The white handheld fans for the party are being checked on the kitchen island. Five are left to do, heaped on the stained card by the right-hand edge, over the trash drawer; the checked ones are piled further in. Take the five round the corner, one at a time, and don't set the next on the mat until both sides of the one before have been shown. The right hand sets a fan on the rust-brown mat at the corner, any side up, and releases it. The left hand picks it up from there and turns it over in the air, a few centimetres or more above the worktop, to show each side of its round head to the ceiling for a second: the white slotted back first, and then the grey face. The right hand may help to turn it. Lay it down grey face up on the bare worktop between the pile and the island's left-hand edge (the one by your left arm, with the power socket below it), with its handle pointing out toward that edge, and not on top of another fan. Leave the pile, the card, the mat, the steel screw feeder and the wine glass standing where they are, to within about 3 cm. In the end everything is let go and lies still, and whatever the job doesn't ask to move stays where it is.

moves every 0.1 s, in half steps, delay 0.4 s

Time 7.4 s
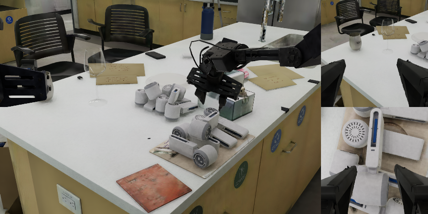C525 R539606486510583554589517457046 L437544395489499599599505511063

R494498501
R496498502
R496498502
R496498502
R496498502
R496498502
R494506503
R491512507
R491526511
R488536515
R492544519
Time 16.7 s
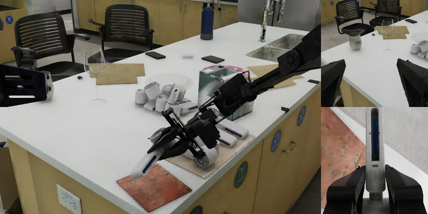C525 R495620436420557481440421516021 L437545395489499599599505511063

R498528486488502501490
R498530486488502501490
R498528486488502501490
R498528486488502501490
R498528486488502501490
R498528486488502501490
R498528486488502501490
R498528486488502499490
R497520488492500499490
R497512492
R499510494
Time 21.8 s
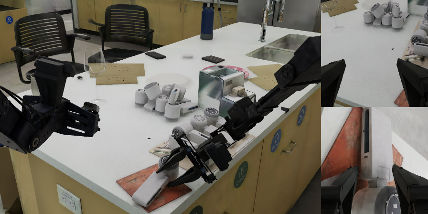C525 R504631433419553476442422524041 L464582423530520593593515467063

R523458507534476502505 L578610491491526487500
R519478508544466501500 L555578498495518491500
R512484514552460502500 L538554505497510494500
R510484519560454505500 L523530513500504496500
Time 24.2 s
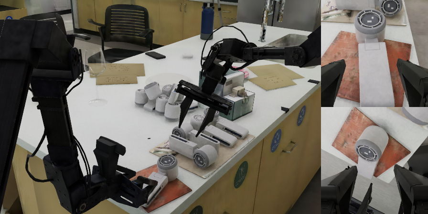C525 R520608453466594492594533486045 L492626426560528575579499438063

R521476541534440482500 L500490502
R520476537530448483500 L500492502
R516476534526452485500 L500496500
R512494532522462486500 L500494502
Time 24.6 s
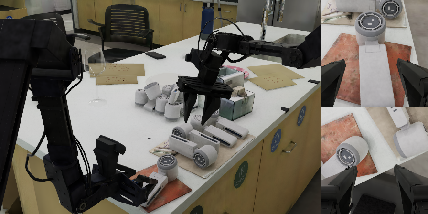C525 R524605460476597502590522537045 L492625427560527576579499438063

R509510529518470488500 L500496500
R503538523513480491500
R500552520510486497500 L500496500
R498554516506492499500 L500496500
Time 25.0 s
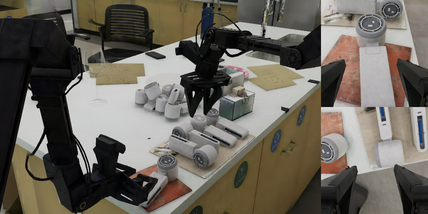C525 R527603464483598510577507564045 L492625427560526576579499438063

R501552510504496498500 L500496500
R503530506
R503514504
R503504504
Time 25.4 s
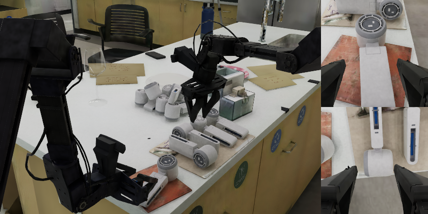C525 R526610467484598513572502570045 L492625427560526576579499438063

R503504504
R503502504
R503502504
R503502504
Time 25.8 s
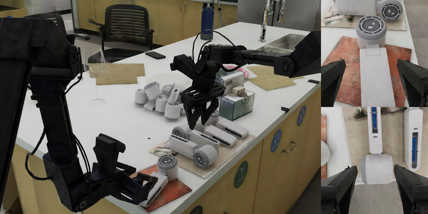C525 R526614468484598513572502570045 L492624427560526576579500438063

R503502504
R503502504
R503502504
R503502504
R503500504
R503500504
R502510504 L500506502
R502518504 L502510502
R499536506502496496500 L504524502500496500500
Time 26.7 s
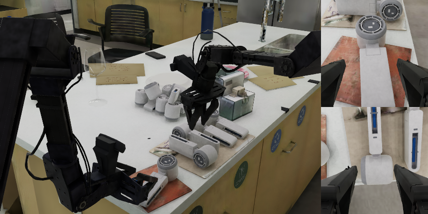C525 R526614468484598514572502570045 L492624427560526576579500438063

R497548510504494497500 L505536505500492500500
R493560509504494498500 L509546505498492500500
R493564511504494498500 L509550505498490500500
R493564509504494498500 L507550507498490500500
R493558511504496498500 L507546507498492500500
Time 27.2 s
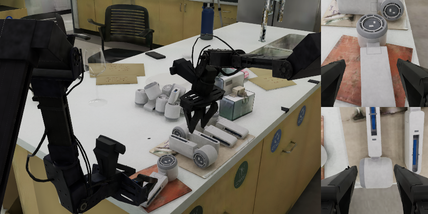C525 R526619468485598514571501570045 L492627427558526577580500440063

R495540511504496498500 L505536505500494500500
R494526513506496499500 L502530502
R494506513506496501500 L502522500
R497498512506496501500 L500516500
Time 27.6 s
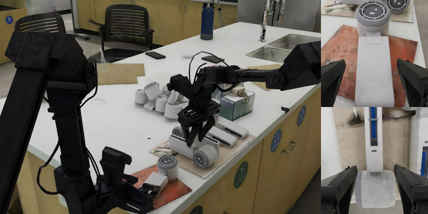C525 R525631469485598514570501571045 L494634428554526580583499445063

R497492512506498501460 L500510502498498500460
R497492510504498500460 L500510500498498500460
R499492510504498500469 L502510498498500502460
R499492510504498500479 L500510500498500500460
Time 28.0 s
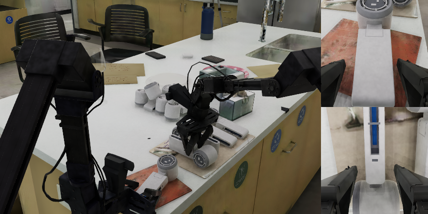C525 R524636469485598514569500572045 L494636428552526581584499446063

R499492510504498500479 L498510500498500500460
R499492510504498500479 L498508500498500500460
R499478508 L498496496
R499462506 L495480493
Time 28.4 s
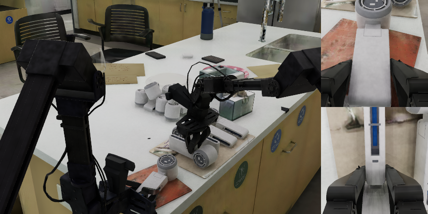C525 R524636469485598514569500572021 L494636428552526581584499446044

R502428504 L489448493503498506490
R502400502 L481420494509498513490
R500376502508500503490 L472406499517494528490
R500372502505502505490 L465404504525490543490
R500396500505502505490 L462424512533488560490
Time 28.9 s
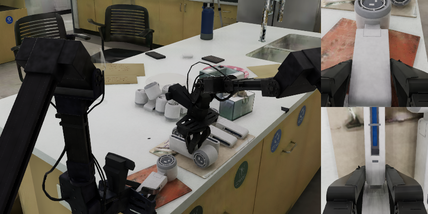C525 R525635468486598512569501572021 L494633427552527581584500446044

R500416504506502503490 L464444518538488571490
R499436510508502503490 L462458528545486582490
R499452512508500503490 L458466531550484591490
R496456516510500503490 L453464537557484599490
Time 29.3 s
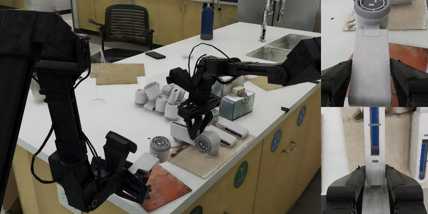C525 R525620466485598511569502572021 L488617428541526587583530452044

R496456516510500503490 L453468541560484606490
R496456516510500503490 L451470542562484608490
R496456516510500503490 L450468544563486610490
R496458516510500503490 L446470544561490610490
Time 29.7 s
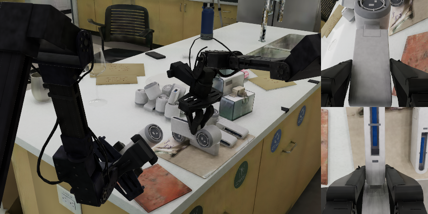C525 R525618466486598510570503571021 L481610432522515596549584476044

R496458516512500503490 L442470545561492610490
R496458516512500503490 L447472542558494606490
R497466512508500503490 L453474537556498601490
R499478506 L460476533551502593490
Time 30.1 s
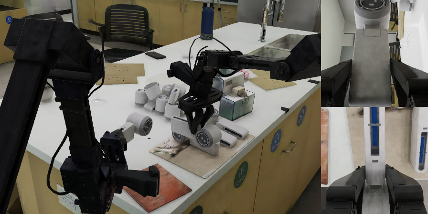C525 R525618466486598510570503571021 L473604439514488598478596515044

R499478508 L464480530546504586490
R499478508 L471484525538504571490
R499478508 L475488523531504560490
R499478508 L484494516521504543490
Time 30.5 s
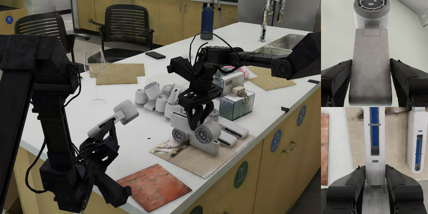C525 R525615467485598512570502572021 L465598446528468591424551541044

R499478508 L488500513515504530490
R499478508 L493502509508502515490
R499478508 L493504505503500506490
R499478508 L494504503
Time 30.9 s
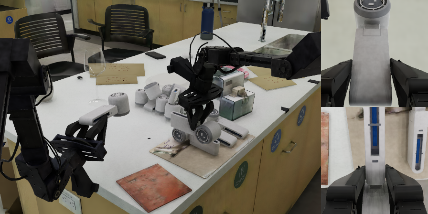C525 R525615467485598512570502572021 L461595450543464583413508549044

R499478508 L493502505
R499480508 L493502505
R499486508 L493502505
R501492506 L491502505
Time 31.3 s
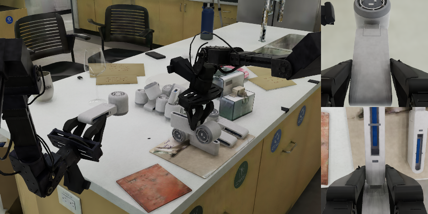C525 R525615467485598512570502572021 L461595450547464581414501550044

R502496504 L491502505
R502496502 L492504503
R502496502 L494504503
R502496502 L494502503
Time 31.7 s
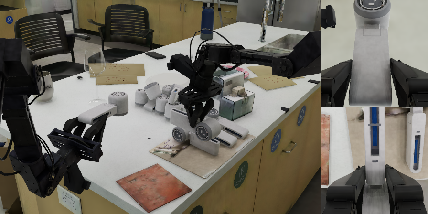C525 R525613467484598514570501572021 L461595450547464581414500550044

R502496502 L494502503
L494502503
L494502503
L494502503
L496502502
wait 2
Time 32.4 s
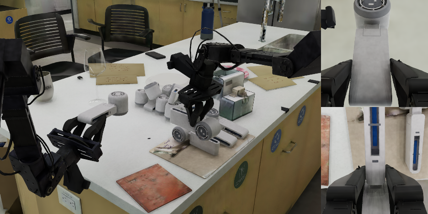C525 R525612468484598514570501572021 L461595450547464581414500550044

hold
R507504507504498497490 L498502504497500494490
R510506513509498495490 L495502505493500487490
R519510528520494488490 L491506511485498472490
R526516537528488483490 L490506515478500461490
R528512550539480478490 L492510519470500446490
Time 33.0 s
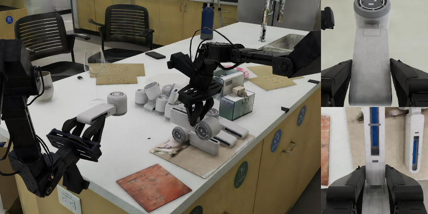C525 R525612468484598515570500572021 L460595451546464581413501550044

R528508556547474475490 L491514521463500435490
R517500558554462472490 L489518525457500422490
R506492555556452468490 L485516528454500416490
R481484542558442469490 L480508532453498408490
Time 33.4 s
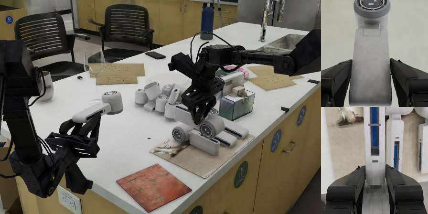C525 R530614475491595531565482574021 L456596454537465586415526547044

R462482532558432469490 L476500535451498404490
R435482504554420472490 L475498537448498397490
R416486482549412476490 L473498537446498395490
R398496445541408481490 L475498537446500393490
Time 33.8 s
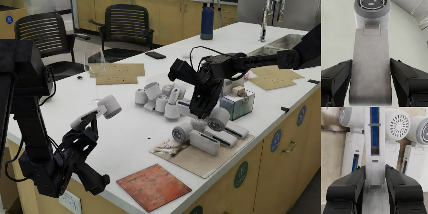C525 R533612486495580560539446575021 L452602459520478595443577530044

R389508418534404482490 L475496539446502393490
R389520386526404487490 L467490542450502397490
R396530363517404490490 L461486542451502402490
R413534351507412493490 L463482542455502408490
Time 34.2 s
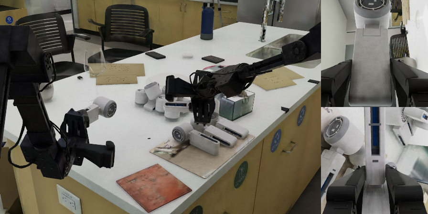C525 R521608486471560574493421561021 L448606465512503599506600496044

R428540344501418494490 L467480540458504414490
R449554353496430498490 L471480539465504425490
R466566365492442497490 L474488535468506434490
R482574401492462497490 L479500528470506444490
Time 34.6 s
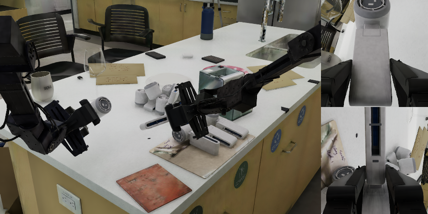C525 R504609466436553556459415534021 L442610471523526594566567465044

R490578432492476499490 L485500524475508453490
R497574457490488499490 L490496519484506468490
R501564472488496497490 L492496513490504479490
R504550480488500497490 L497490510497502492490
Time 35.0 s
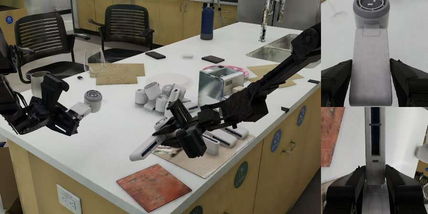C525 R497614445420553530449415515021 L437608477538532587587520455044

R504548482488500497490 L499488508
R504544482490500497490 L499488506
R502542482490502497490 L499488506
R504540484490502497490 L499486506
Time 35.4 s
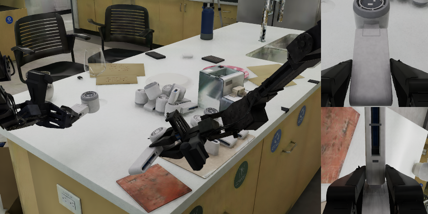C525 R496618442419553525449415512021 L436610479545534583588501452044

R504542484490500497490 L499486506
R504542482490500497490 L499486506
R504542482490500497490 L499486506
R504540484490502497490 L499486506
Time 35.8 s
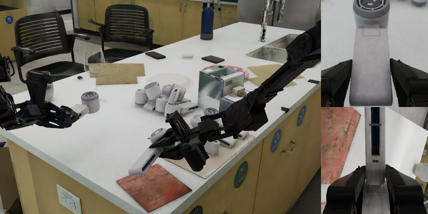C525 R496618442419553525449415512021 L436610479545534582587502451044

R504542482490502497490 L499488506
R504542482490500497490 L500490504
R504542482490500497490 L500492502
R504544482490500497490 L500492502
R504542482490500497490 L500492502
R504542482490500497490 L500492502
R504542482490500497490 L500492502
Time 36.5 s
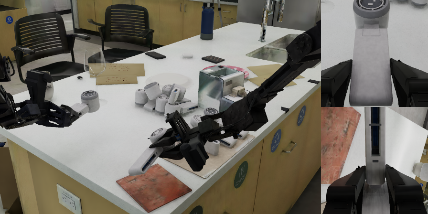C525 R496618442419552525449415512021 L436609480545533583588501452044

R504542482490500497490 L500494502
R504542482490500497490 L500492502
R504530486492500497490 L500494502
R501520490494502499490 L500494502
R499508494 L500494502
R499508494 L500494502
R499506494 L502494500
R498506496 L502496500
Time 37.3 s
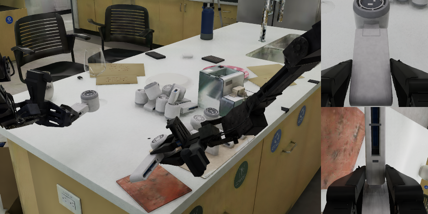C525 R496623441419554524448416515021 L436609480545533583588501452044

R498506496 L502496500
R498506498 L502496500
R498506498 L502496500
R500504498 L502496500
R500504498 L502496500
R500504498 L502496500
R500504498 L502496500
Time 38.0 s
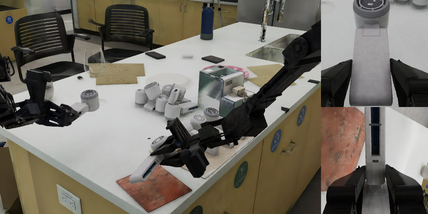C525 R496623440419554524448416516021 L436609480545533583588501452044

R500504498 L502496500
R500504498
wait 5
L515502506
L529506510498500500490
L566514522496502503490
L597522532493502505490
L626532541489502505490
L640546545487502505490
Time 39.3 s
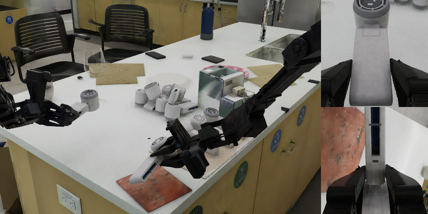C525 R496624440419554524448416516021 L437609480545533583588501452044

L646560544485502504490
R500502502 L644562543483502506490
R500512500498496500490 L632570544485502506490
R500522500 L619576546489502509490
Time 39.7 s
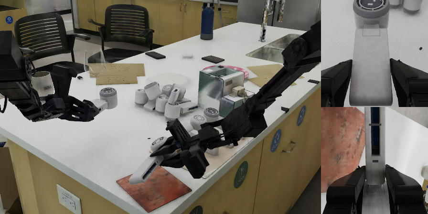C525 R496624440419554524448416516021 L456609487544537582587502451044

R498528502498494500490 L590586541491500509506
R497530508500492502490 L568586536495500507500
R499532510500492502490 L532592522497500508500
R499532510500492502490 L507596509
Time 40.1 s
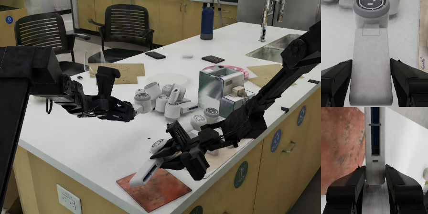C525 R496627438419555521447417517021 L481617495545544578587499450044

R503522512 L492576499
R503514512502496500490 L489558495
R505510513 L490536497
R507508511 L490532497
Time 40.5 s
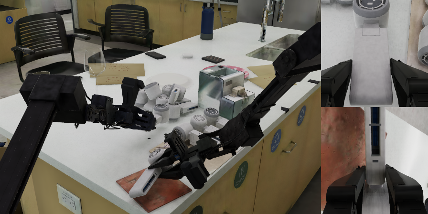C525 R495633437418556516446417515021 L491630500545546576586500449044

R509508511500504500521 L490532497498498502514
R509508511500504500521 L490530497498498502514
R509506511500504498517 L490528497498498502509
R509502513 L489530495
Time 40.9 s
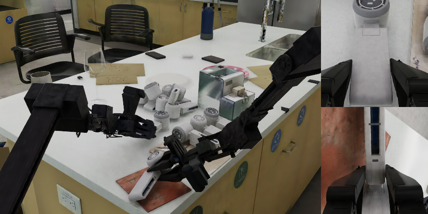C525 R494634438417555514447416513021 L491633499545546577586500449044

R507498511 L489532495
R505498511 L489532495496498503500
R505498511 L489534495496498503500
R517496506 L485520488496498503500
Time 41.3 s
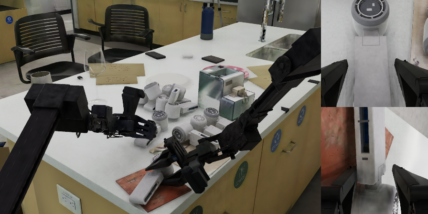C525 R494635438418555514446417514041 L491633500545545577586500450057

R532494502 L484506484
R551490494 L477472475
R565480494 L469432472
R565462496 L470416462500500500505
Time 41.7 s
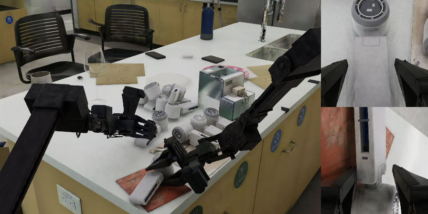C525 R495635438418555514446417514041 L491634499545546577586500450057

R559446497 L473420453498502500505
R549428508496508503500 L492442431496508498500
R546422518487516507500 L511462411493514493500
R553434547475532509521 L529492389493518489500
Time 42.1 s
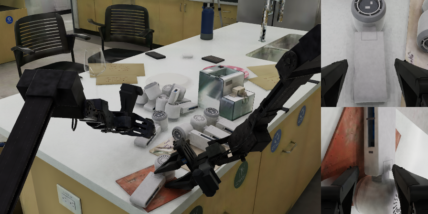C525 R503635435418556514446417515041 L488626494545547576586500449059

R560448568464544512521 L541508376494520485500
R572466591455556519512 L545510362496518481500
R578470610451566524500 L546506354500518480500
R588478619444574530500 L534496349506510481500
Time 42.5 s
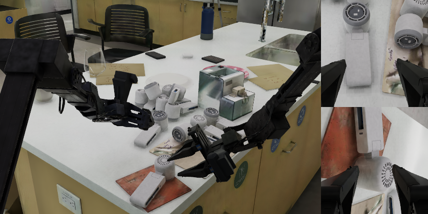C525 R510624437418555517451417527050 L490616480552546571582496443062

R596488622439578535500 L520492349508504483500
R607490619439578539500 L497488357511494489500
R613488616441578541500 L482490363513490493500
R614486606445572542500 L474510382512486499500
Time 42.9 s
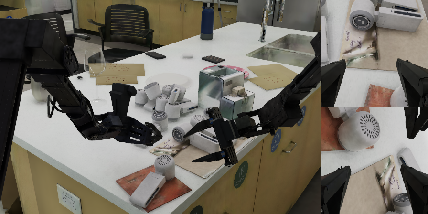C525 R522620453420552530480429568062 L497615455565538566574489434062

R611484598451566542500 L470530400510482503500
R597488582461556540500 L476554429507484507500
R586492573468548534500 L484570452505486509500
R551504562479534524500 L495584475497492508500
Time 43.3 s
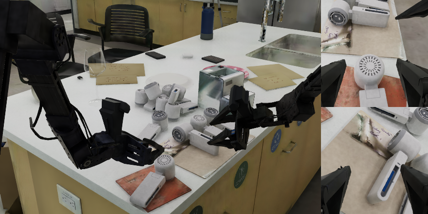C525 R539619471426548547533465588062 L495610433563527573577493436062

R526516555488522515500 L502590486491496505500
R503518543497512506500 L503572488492500503500
R492516533 L503552488492502503500
R491504523 L504540486492502503500
